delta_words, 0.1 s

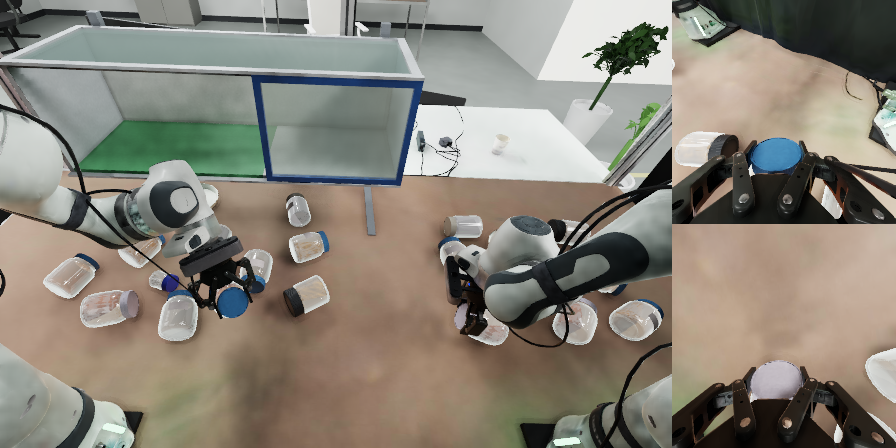R 358 756 415, -5 100 -1, 17 2 99, 72. L -216 674 392, 34 82 -45, -82 2 -57, 70. Camera 822, 2 71 71, 100 -3 0

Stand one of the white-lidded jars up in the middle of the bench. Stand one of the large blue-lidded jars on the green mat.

R left 1 up 15 tipaway 2 tipleft 4 close 11 L left 29 up 42 near 4 tipaway 1 ccw 8 tipright 4 close 13
